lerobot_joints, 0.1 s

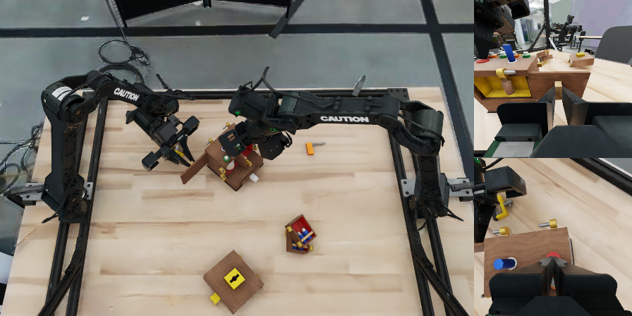R joints -19 116 92 -35 7 -148, 177 17 124, 27 44 -86, 65 -74 -18, 0. L joints 52 119 57 -46 74 110, 115 152 73, -67 -70 -26, -72 69 0, 10. Camera -309 19 1022, 42 1 -91, -1 -100 -1
{"right_j1.pos": -18.6, "right_j2.pos": 116.5, "right_j3.pos": 91.8, "right_j4.pos": -35.2, "right_j5.pos": 7.0, "right_j6.pos": -147.9, "right_grip.pos": 0, "left_j1.pos": 51.6, "left_j2.pos": 118.9, "left_j3.pos": 57.0, "left_j4.pos": -46.5, "left_j5.pos": 74.2, "left_j6.pos": 109.9, "left_grip.pos": 12}

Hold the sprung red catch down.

{"right_j1.pos": -18.6, "right_j2.pos": 116.5, "right_j3.pos": 91.8, "right_j4.pos": -35.3, "right_j5.pos": 7.0, "right_j6.pos": -147.9, "right_grip.pos": 0, "left_j1.pos": 51.5, "left_j2.pos": 119.4, "left_j3.pos": 57.8, "left_j4.pos": -46.4, "left_j5.pos": 74.4, "left_j6.pos": 109.3, "left_grip.pos": 0}
